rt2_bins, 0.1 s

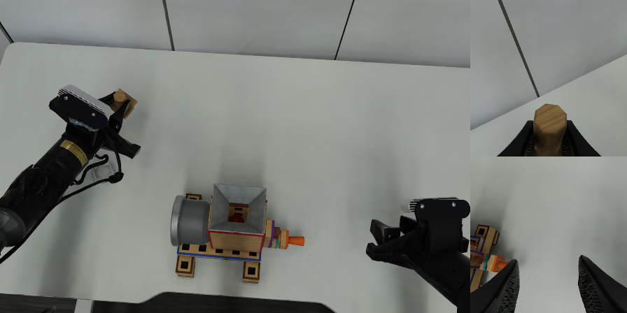R 243 -240 230, 61 29 -74, 22 -96 -20, 44. L 423 228 232, 90 -29 -34, -38 -88 -26, 20. Camera 28 -14 943, 40 4 -92, 9 -100 0

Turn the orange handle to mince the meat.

0 129 130 126 134 133 123 145 133 128 138 131 128 132 255
